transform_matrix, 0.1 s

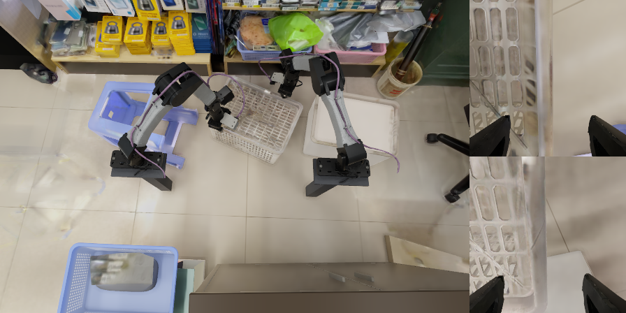R 442 -224 286, -1 0 -100, 92 -38 -1, 57. L 243 84 292, -10 -22 -97, -92 40 0, 56. Camera -284 -1 1507, 29 2 -96, 4 -100 -1
right matrix: 0.383 0.924 -0.008 0.442 0.924 -0.383 0.001 -0.224 -0.002 -0.007 -1.000 0.286; gripper: 0.057
left matrix: -0.389 -0.916 -0.100 0.243 -0.888 0.402 -0.223 0.084 0.244 0.002 -0.970 0.292; gripper: 0.056

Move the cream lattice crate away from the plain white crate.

right matrix: 0.386 0.923 -0.005 0.438 0.923 -0.386 0.002 -0.223 0.000 -0.005 -1.000 0.267; gripper: 0.056
left matrix: -0.388 -0.916 -0.099 0.242 -0.887 0.401 -0.228 0.084 0.249 -0.001 -0.969 0.273
